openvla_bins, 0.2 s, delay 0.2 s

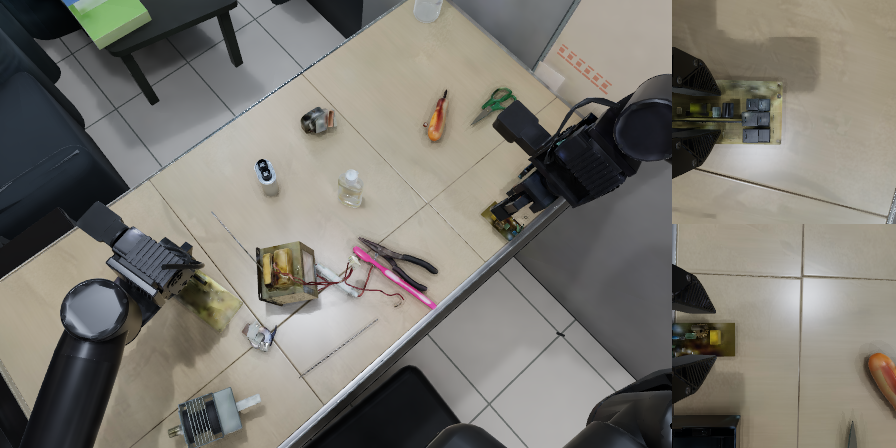R 312 -37 888, -10 21 97, 76 -62 21, 39. L -287 100 886, -13 22 97, 57 -78 26, 32. Camera 904, 0 -33 -95

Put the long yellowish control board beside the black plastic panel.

128 128 128 128 128 128 97 128 124 113 128 128 128 79
